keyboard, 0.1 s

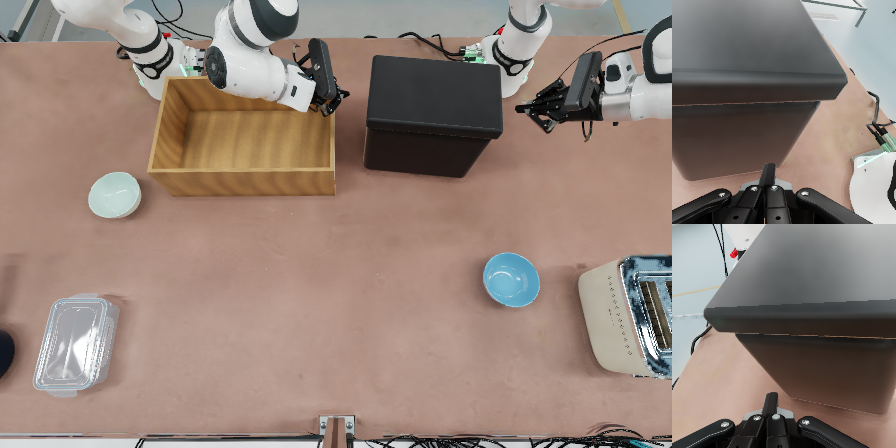R 11 735 608, 68 65 35, 19 30 -93, 0. L 448 736 560, -62 67 41, 34 -24 91, 0. Camera 942, -1 94 34, 100 1 0

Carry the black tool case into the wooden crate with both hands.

R> d9 r2 s2 L> a9 r2 x1
